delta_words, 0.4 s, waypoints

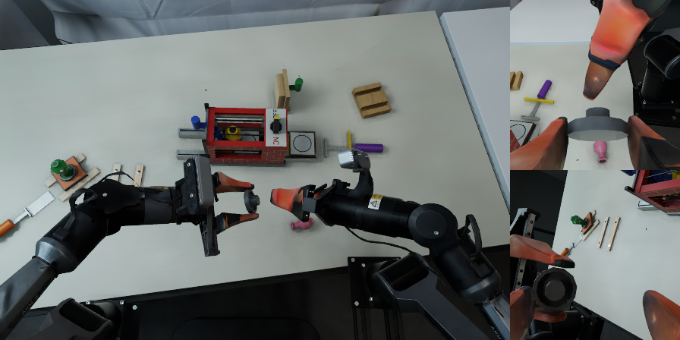R 73 596 162, -84 46 30, 53 82 21, 74. L 1 599 152, 92 37 13, 14 1 -99, 40. Camera 869, 2 94 33, 100 -2 0

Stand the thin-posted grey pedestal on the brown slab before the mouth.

R left 7 up 17 near 17 tipnear 6 cw 1 tipleft 7 close 1 L up 4 near 4 tipnear 1 tipright 1 close 12
